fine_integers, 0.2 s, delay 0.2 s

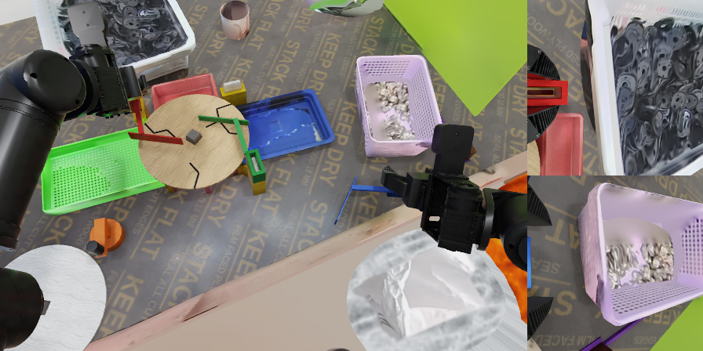R 373 -368 52, 61 -28 -74, -41 -91 0, 73. L 721 119 115, 59 -4 -81, -7 -100 0, 26. Camera 169 21 705, 41 -15 -90, -34 -94 0
37319,-36820,5169,27357,-5822,10517,7286,72094,11905,11464,29677,-996,9659,2588

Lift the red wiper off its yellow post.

35802,-35569,9974,28237,-1116,13585,7374,70738,5880,15584,29198,-2453,9792,0
